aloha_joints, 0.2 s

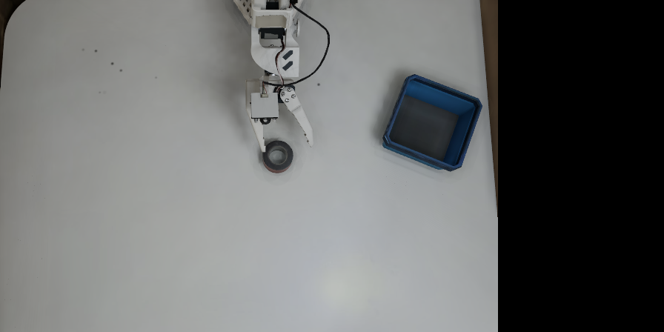R joints 2 -11 82 -47 92, 226 1 61, 90 -3 -43, -3 -100 1, 55. Camera 385 -35 723, -19 -1 -98, 3 100 -1
[0.028, -0.191, 1.437, -0.822, 1.609, 0.48]

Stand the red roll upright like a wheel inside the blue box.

[0.061, -0.066, 1.451, -0.971, 1.596, 0.48]
